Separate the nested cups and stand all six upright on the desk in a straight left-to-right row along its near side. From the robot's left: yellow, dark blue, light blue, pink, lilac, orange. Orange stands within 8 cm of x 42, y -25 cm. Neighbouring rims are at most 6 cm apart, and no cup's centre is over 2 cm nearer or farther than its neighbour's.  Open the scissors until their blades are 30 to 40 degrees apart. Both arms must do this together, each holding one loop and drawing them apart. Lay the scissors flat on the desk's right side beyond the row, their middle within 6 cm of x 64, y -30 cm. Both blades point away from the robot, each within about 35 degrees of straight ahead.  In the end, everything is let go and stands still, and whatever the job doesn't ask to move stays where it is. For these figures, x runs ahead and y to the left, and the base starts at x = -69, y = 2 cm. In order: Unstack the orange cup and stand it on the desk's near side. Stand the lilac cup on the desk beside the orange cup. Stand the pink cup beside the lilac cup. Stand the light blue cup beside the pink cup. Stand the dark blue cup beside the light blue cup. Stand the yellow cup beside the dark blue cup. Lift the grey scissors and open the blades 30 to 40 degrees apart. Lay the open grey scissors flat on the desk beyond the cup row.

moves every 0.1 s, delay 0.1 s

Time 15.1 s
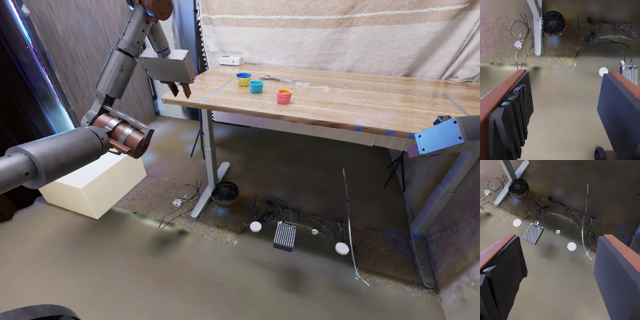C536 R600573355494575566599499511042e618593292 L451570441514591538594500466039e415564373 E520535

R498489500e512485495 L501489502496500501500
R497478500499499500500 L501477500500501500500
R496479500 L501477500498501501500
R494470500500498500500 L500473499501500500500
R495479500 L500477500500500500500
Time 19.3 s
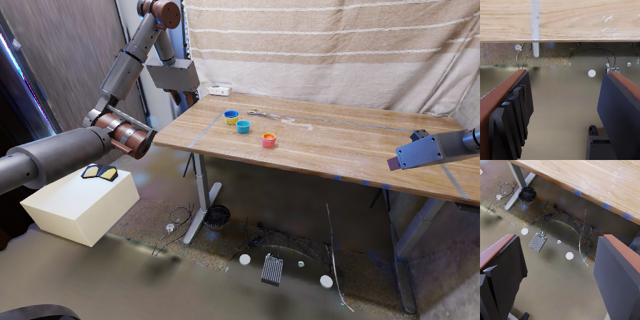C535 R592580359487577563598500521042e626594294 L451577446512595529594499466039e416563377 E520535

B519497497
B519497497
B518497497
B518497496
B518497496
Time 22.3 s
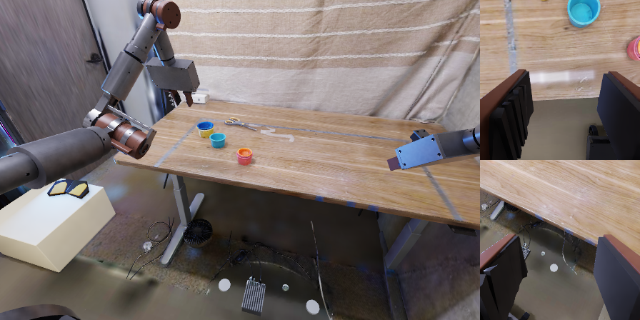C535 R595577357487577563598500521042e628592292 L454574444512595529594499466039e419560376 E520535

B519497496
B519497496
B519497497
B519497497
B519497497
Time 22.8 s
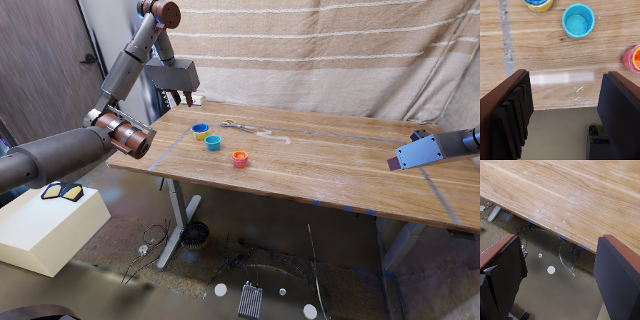C536 R593576355487577563598500520042e626591290 L452573442512595529594499466039e417559374 E520535

B519497496
B519497496
B519497496
B519496497
B518496497
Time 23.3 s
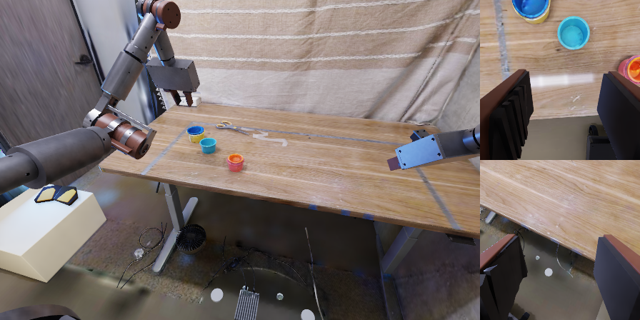C536 R593579359486577563598500522042e627593294 L451576444511595529594499467039e417562376 E520535

B518496497
B519497496
B519497496
B519497496
B519497497
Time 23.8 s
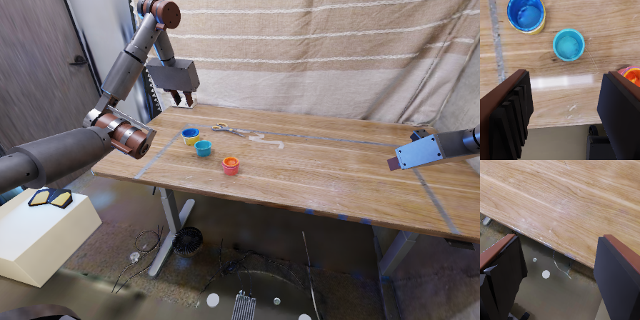C536 R593583358486577563598500522042e628597294 L450580443511595529595499467039e417566374 E520535

B519497497
B519497497
B519497496
B519497496
B519497496
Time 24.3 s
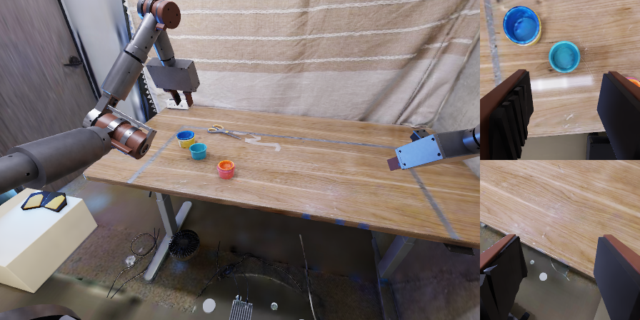C536 R595574359485577562597500523042e630589295 L451572443511595529595499468039e419558374 E520535

B519497496
B519497497
B519497497
B519497497
B519497496
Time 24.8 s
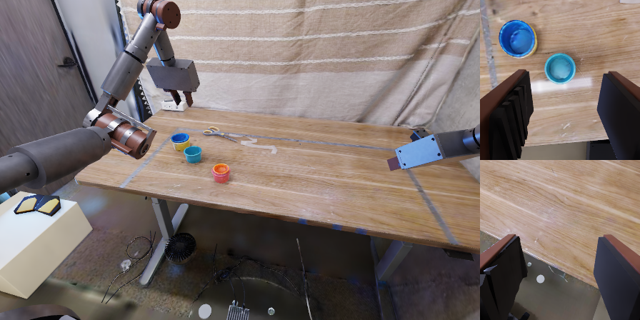C536 R595580359486577563598500521042e630595294 L454577445511595529594499466039e420563376 E520535

B519497496
B519496496
B519496496
B519496497
B519497497
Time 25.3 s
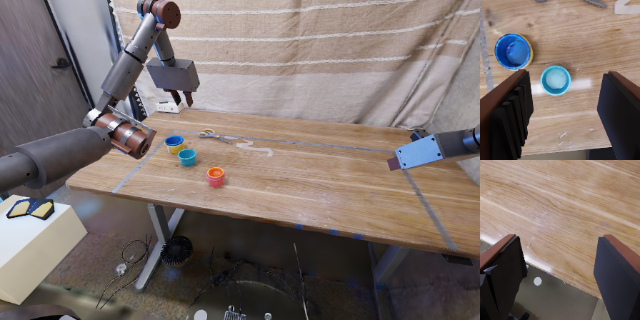C536 R595578360486577563598500522042e629593295 L453575445511595529594499467039e419561377 E520535

B519497497
B518497497
B518497496
B519497496
B519497496
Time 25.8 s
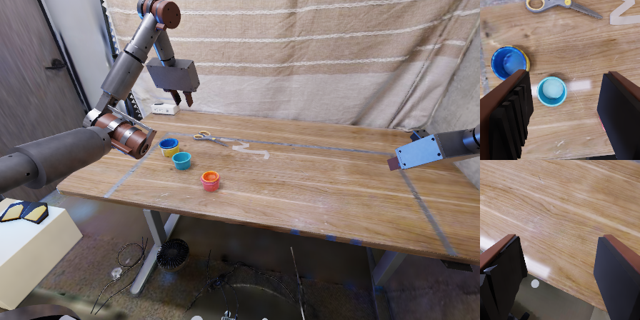C536 R595580358486577563598500521042e629594293 L453577443511595529594499467039e419563375 E520535

B519497496
B519497497
B519497497
B519497497
B519497496
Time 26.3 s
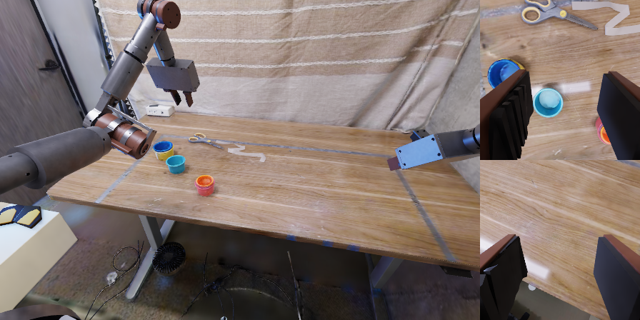C536 R594581359486577563598500521042e628595294 L452578445511595529594499467039e418564376 E520535

B519497496
B519497496
B519497496
B519497497
B514497498
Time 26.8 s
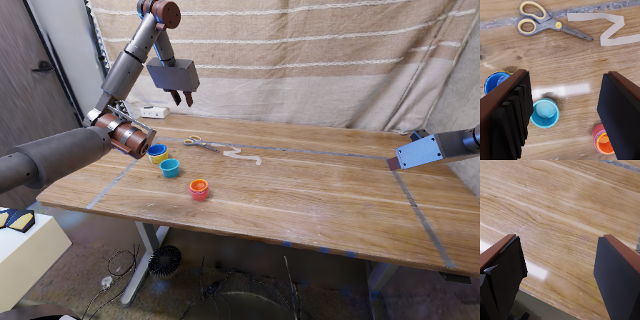C536 R594580358486577563598500521042e628595292 L453577443511595529594499466039e418563375 E520535

B509498498
hold
hold
hold
hold
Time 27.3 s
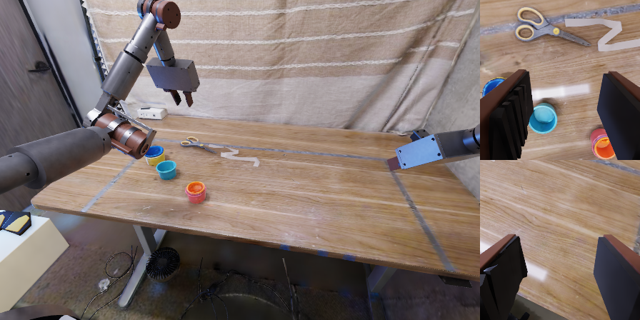C536 R594579356486577563598500521042e628594291 L452576442511595529594499466039e418563374 E520535

hold
L501502499500501500500e499502500
L506508494500505500500e498510500
L511515488500510499500e496520499
L514523481500515499500e493529498
L516529474501519499500e491536496
L516534467500521499500e489540494
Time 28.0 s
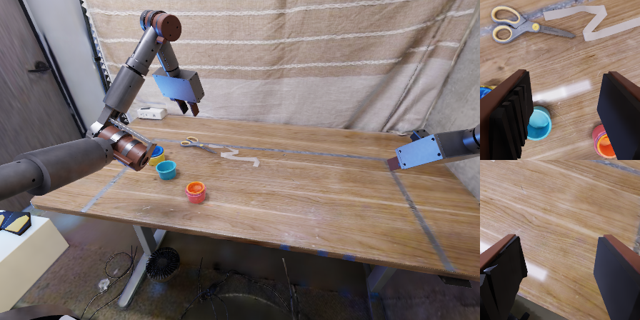C536 R594579356486577563598500521042e628594291 L458584435518595527586498449039e416573373 E520535

L515535459500523500500e487542491
L512538453500524500500e484544488
L508537449501525499500e482543486
L504536446501525500500e481542484
L501531446501523500500e483535484
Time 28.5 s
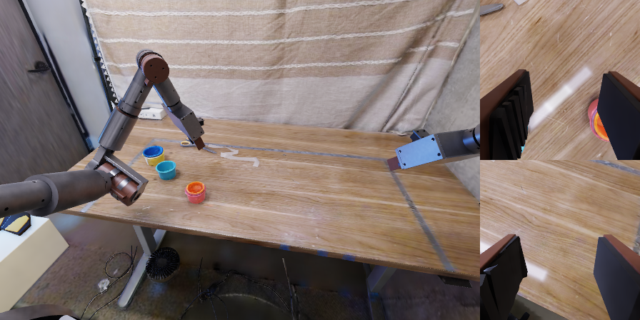C536 R594579356486577563598500521042e628594291 L465603411530594518554499416039e408595367 E520535

L497527450501520500500e483531484
L496521457500517500500e486524486
L496515467500513500500e490517489
L497509481500508500500e493510493
L499503494e497503498
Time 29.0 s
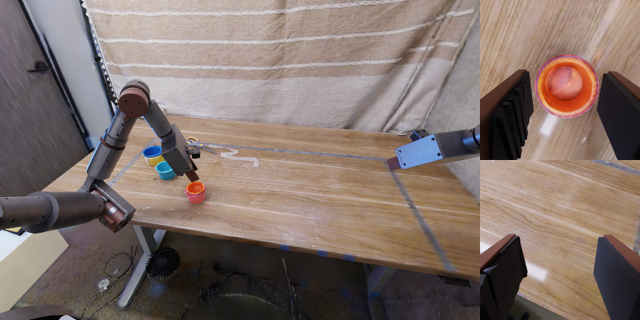C536 R594579356486577563598500521042e628594291 L464615388534594508524500403039e401609360 E520535

hold
hold
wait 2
L499506500500500500469
L499512500500500500469
L499513500500500500489
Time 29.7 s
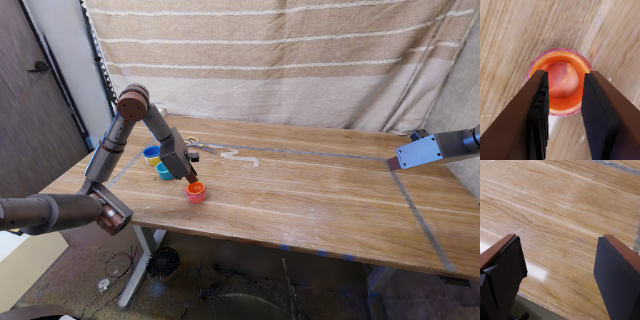C536 R594579356486577563598500521042e628594291 L464617387533594507523499403014e399610359 E520535

L499513501e484501498
L499514501e484500498
L498514500
L500509500
L500509500
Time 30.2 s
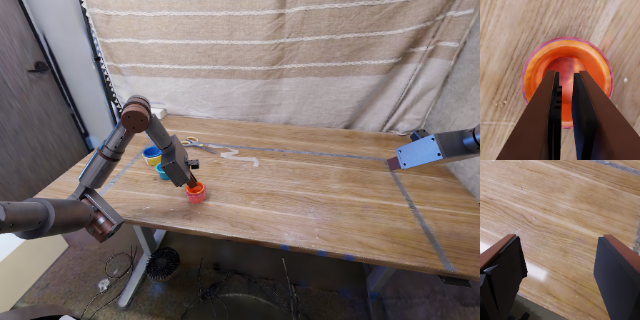C536 R594579356486577563598500521042e628594291 L463624388534594508523500403007e394613357 E520535

L500512500
L499513500
L499513500
L500514499
L500508499
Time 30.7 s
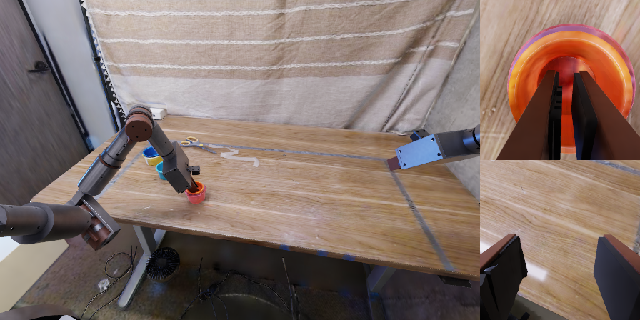C536 R594579356486577563598500521042e628594291 L463631388534594508523500403007e392616354 E520535

L499502500500500501540
L500499500500500500540
L500499500500500500540
L500500500500499500540
L500500500500500500540
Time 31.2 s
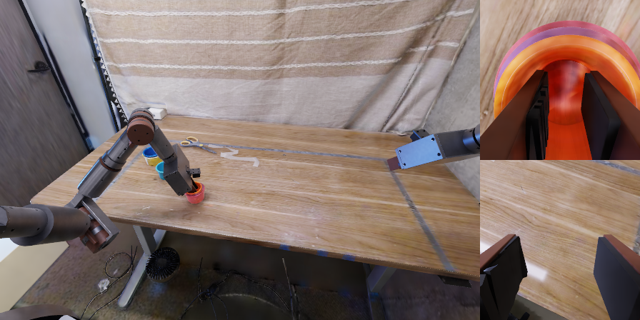C536 R594579356486577563598500521042e628594291 L463632388533594508523500403019e392617354 E520535

L500487500500500500540
L500474500500500500540
L501464501500500500540
L501458501501499500540
L501474502501500499540
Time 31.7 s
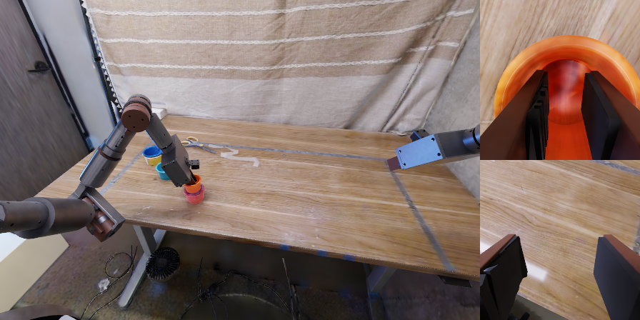C536 R594579356486577563598500521042e628594291 L463621388533594507523500403019e395612358 E520535

L501492502500500499540
L500499500500500500540
L500500500500500500540
L500500500500500500540
L506501501499499500540e504500500
L520504502497497499540e514500501
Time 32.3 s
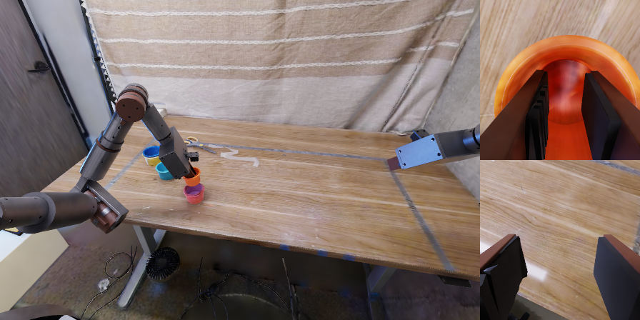C536 R594579356486577563598500521042e628594291 L463617388534594508523500403019e398608360 E520535

L539508502495495498540e526500502
L557512501493494498540e538498502
L571514499492493498540e548495502
L581516495493492499540e555491500
L587517490495492501540e561487497
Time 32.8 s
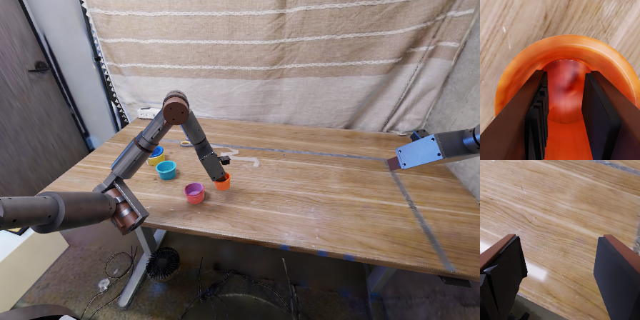C536 R594579356486577563598500521042e628594291 L491623389536593501535487407020e416607361 E520535

L588516485497493503540e565482493
L586514482501493504540e565478489
L579511482504494504540e560476486
L571506480506495503540e555475483
L561502482507495502540e547476483
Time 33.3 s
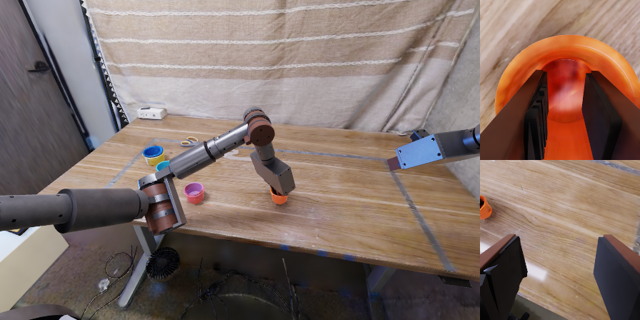C536 R594579356486577563598500521042e628594291 L536631382531595506549490413020e447597356 E520535

L548500485507497502540e538478483
L533498491506498501540e527483487
L520498494504499500540e515490492
L507499497502500500540e506496497
L501499499501500500540
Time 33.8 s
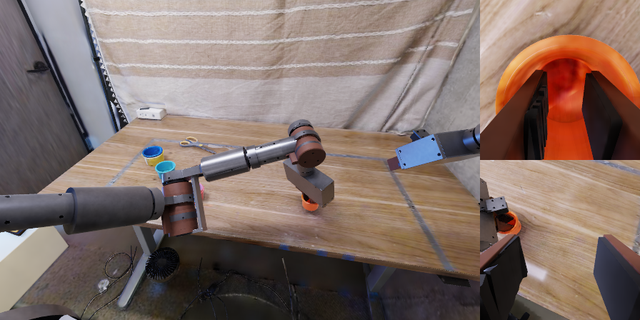C536 R594579356486577563598500521042e628594291 L556631376529594517553499415020e463589349 E520535

L500499500500500500540
L500500500500500500540
L500500500500500500540
L500506500500500500540
L501511500500500500540
L500507500500500500496
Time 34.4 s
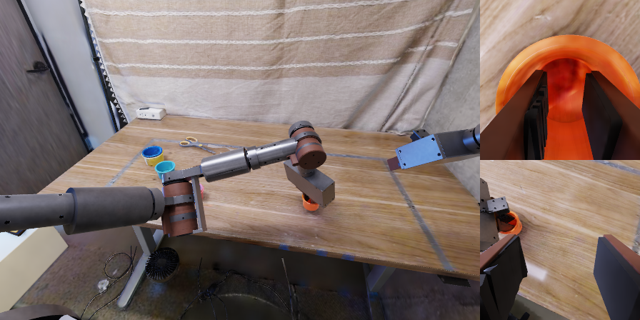C536 R594579356486577563598500521042e628594291 L557632376530594518553500415020e464589349 E520535

hold
hold
hold
hold
hold
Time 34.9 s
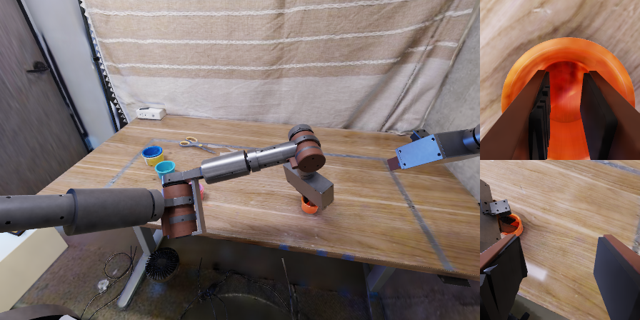C536 R594579356486577563598500521042e628594291 L557634376529594518553500415017e463589349 E520535

L500487500
L500475500
L501465500
L501460500
L502476501
L501494501e500491503
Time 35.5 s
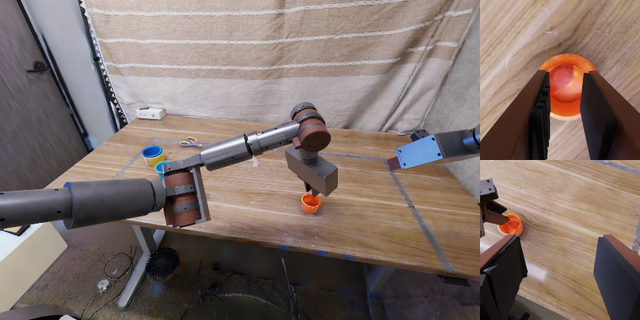C536 R594579356486577563598500521042e628594291 L556620377529594519553500415017e465582350 E520535

Le499495503
hold
hold
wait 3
L495500502499500501500e497500503
L480504509497501501500e485506510
